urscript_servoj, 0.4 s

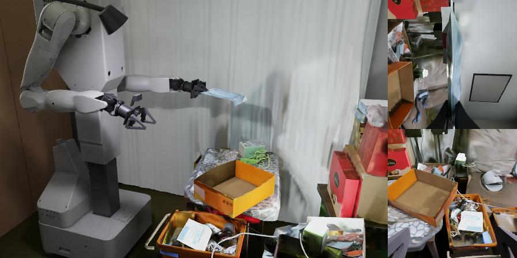R joints 32 -3 -3 126 -3 -25 0, 441 -253 358, 93 -2 -36, -2 -100 2, 89. L joints -20 10 11 -111 103 23 -6, 530 283 382, 96 -28 -6, 6 -2 100, 6. Torso joints -237. Base. Camera 1140 -1567 875, -33 88 -34, 94 35 0
servoj([0.5538, -0.0578, -0.0539, 2.1978, -0.0581, -0.4433, -0.0057]) # right
rq_move(2) # right
servoj([-0.3435, 0.1682, 0.1851, -1.9330, 1.8042, 0.3984, -0.1086]) # left
rq_move(237) # left
set_torso([-0.237])
set_base([0.000, 0.000, 0.0000])

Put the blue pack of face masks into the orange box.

rq_move(3) # right
servoj([-0.3855, 0.1745, 0.2099, -1.9562, 1.8184, 0.4130, -0.0945]) # left
rq_move(254) # left
set_base([0.017, -0.010, 0.0000])
